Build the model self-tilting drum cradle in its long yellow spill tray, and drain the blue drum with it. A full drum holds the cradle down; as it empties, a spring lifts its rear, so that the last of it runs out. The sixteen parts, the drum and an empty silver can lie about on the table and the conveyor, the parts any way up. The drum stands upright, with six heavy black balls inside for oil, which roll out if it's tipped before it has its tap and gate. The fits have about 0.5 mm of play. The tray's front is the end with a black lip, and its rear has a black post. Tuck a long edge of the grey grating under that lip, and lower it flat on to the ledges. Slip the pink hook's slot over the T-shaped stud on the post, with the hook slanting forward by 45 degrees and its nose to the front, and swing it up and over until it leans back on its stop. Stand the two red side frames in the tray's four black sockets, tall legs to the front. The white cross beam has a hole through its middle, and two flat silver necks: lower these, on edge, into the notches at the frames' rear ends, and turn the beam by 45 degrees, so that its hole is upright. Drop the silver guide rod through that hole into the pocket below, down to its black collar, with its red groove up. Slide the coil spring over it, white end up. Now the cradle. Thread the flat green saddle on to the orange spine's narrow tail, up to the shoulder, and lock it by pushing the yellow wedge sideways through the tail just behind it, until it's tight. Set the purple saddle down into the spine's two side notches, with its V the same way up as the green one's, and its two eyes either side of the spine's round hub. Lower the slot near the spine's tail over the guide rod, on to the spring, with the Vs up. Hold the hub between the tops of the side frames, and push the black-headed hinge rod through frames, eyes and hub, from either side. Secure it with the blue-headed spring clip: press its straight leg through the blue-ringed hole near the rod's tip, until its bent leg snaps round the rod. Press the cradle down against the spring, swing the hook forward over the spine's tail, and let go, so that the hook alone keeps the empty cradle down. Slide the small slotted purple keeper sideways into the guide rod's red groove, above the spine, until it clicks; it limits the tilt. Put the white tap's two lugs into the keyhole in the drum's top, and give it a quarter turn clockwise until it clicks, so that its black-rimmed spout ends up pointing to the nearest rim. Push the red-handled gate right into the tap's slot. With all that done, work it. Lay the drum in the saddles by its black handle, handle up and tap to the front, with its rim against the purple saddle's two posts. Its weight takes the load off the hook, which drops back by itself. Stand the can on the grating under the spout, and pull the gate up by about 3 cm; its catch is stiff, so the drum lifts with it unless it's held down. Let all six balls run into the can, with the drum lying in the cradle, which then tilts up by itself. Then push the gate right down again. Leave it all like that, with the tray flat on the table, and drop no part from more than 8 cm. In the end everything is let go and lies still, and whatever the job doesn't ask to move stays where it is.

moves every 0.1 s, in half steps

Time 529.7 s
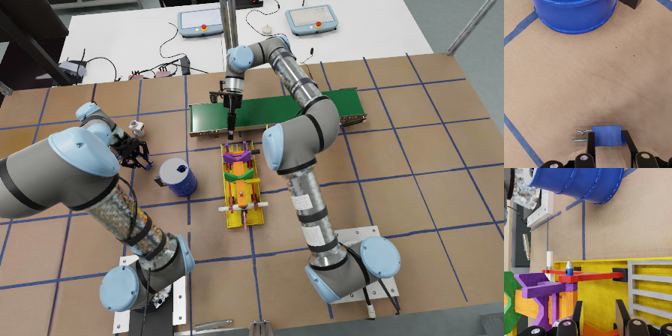C565 R474722388490559420492580560032 L382747370535590475442500419027

L502510498
L502510498
L502510498
L502510500
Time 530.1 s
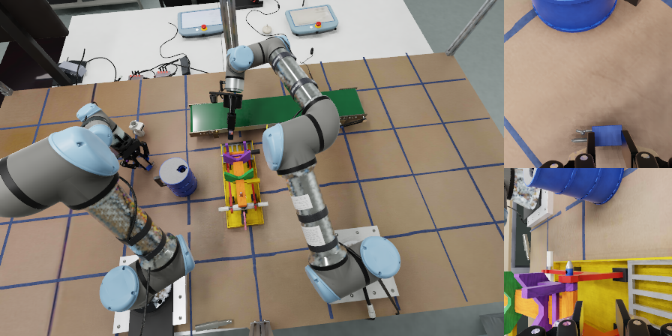C565 R474722388490559420492580560032 L382748370535590475442500419027

L502510500
L502508500
L502508498
L502508498
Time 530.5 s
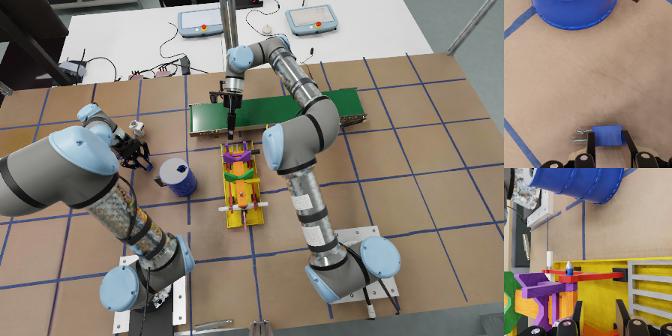C565 R474722388490559420492580560032 L382749370535590475442500419027

L502508498
L502508498
L502506498
L502504498
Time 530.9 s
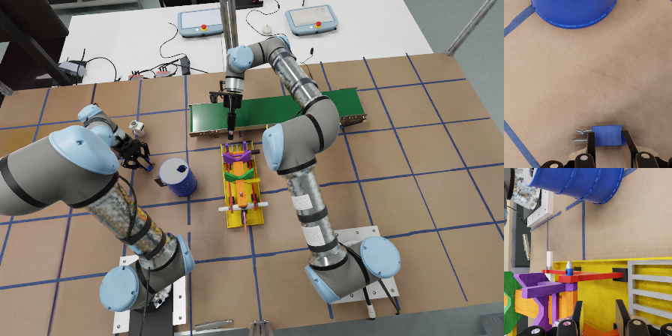C565 R474722388490559420492580560032 L382750370535590475442500419027

hold
hold
hold
L502500500500500500514
L502500500500500500512
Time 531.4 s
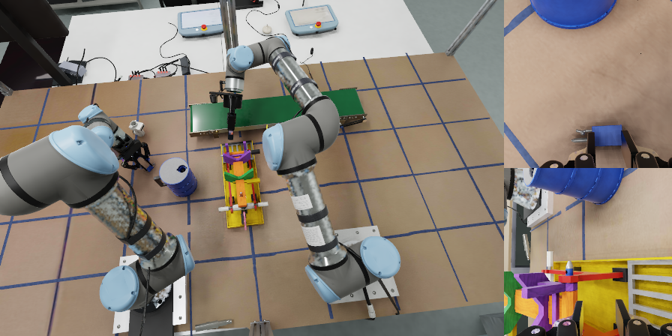C565 R474722388490559420492580560032 L382750370535590475442500419027

L500500500500500500512
L500500500500500500512
L500500500500500500512
hold
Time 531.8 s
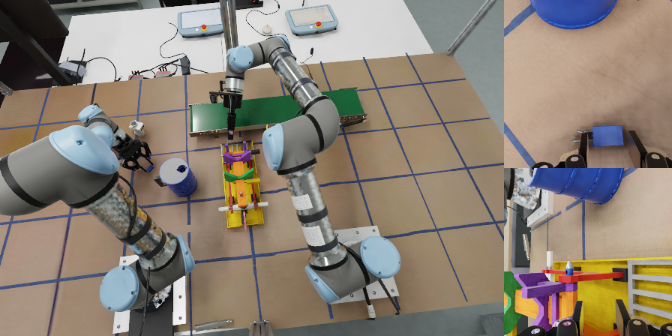C565 R474722388490559420492580560032 L382750370535590475442500419039

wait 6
L496490503
L491478507
L487468508
L482458512
